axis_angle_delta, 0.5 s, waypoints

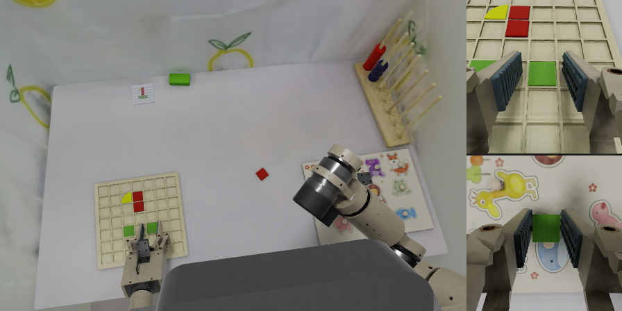R 290 -276 48, 0 -31 -95, -100 0 0, 25. L 266 219 23, 75 2 -66, 3 -100 0, 36. Camera 133 30 904, 32 -4 -95, -13 -99 0

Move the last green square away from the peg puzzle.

right position: 0.6 5.3 0.6; rotation: 0.00 0.00 1.00 31.2; gripper: 1.9
left position: 0.0 0.0 0.0; gripper: 3.6
